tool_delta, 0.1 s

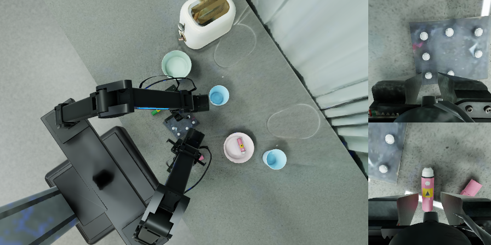R 9 1114 -49, 0 100 -1, 82 0 -58, 34. L -2 1114 118, -1 100 -2, -82 -2 -57, 25. Camera 1131, 0 100 6, 100 0 0

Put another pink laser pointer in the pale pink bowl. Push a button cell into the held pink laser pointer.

R500500500500500500499 L498498499501498499501
